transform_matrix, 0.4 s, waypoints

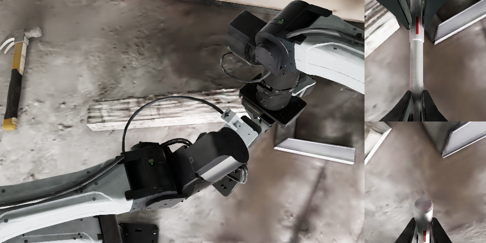R 226 -12 118, -18 14 -97, -67 -74 1, 14. L 165 42 114, 46 -40 -79, -66 -75 0, 10. Camera -24 22 715, 39 20 -90, 7 -98 -18
right matrix: 0.723 -0.667 -0.179 0.226 -0.652 -0.745 0.143 -0.012 -0.229 0.013 -0.973 0.118; gripper: 0.014
left matrix: 0.589 -0.664 0.460 0.165 -0.527 -0.747 -0.405 0.042 0.613 -0.004 -0.790 0.114; gripper: 0.010

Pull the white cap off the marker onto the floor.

right matrix: 0.713 -0.679 -0.176 0.228 -0.663 -0.734 0.146 -0.013 -0.229 0.012 -0.973 0.117; gripper: 0.000
left matrix: 0.584 -0.659 0.475 0.167 -0.513 -0.752 -0.413 0.042 0.629 -0.003 -0.777 0.118; gripper: 0.030
